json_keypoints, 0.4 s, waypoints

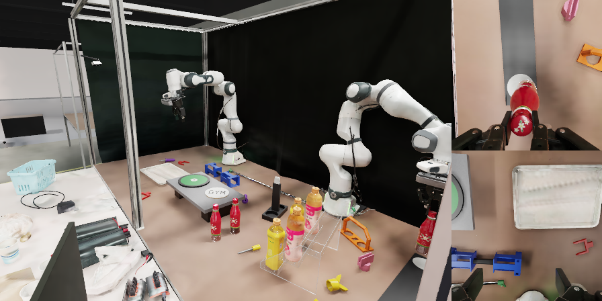R 502 -445 448, -15 -4 -99, 4 -100 3, 87. L 98 969 235, 4 -1 -100, 3 -100 2, 27. Camera 1284 1222 755, -56 -78 -28, -82 58 0
{"right": {"points": [519.8, -440.8, 566.7, 499.2, -391.8, 446.5, 504.0, -499.0, 450.0]}, "left": {"points": [92.5, 971.0, 354.4, 98.5, 945.7, 234.9, 97.0, 993.0, 234.2]}}

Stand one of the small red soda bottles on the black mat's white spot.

{"left": {"points": [95.9, 984.8, 323.9, 95.9, 975.7, 203.8, 95.2, 995.7, 204.0]}}
